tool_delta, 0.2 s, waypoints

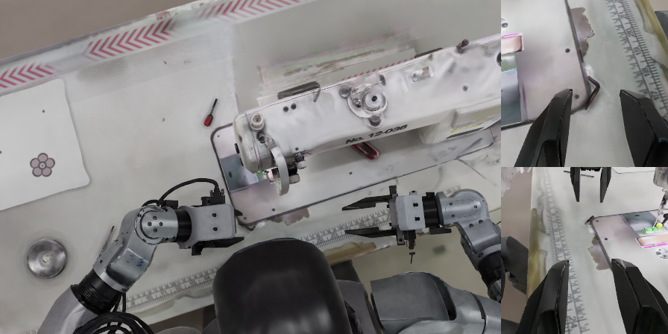R 160 832 51, -96 26 -9, -9 0 100, 30. L -22 859 41, 76 65 2, 5 -3 -100, 34. Camera 901, 0 99 16, 100 0 0

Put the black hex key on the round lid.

R500500500500500500501 L501497499500499502501
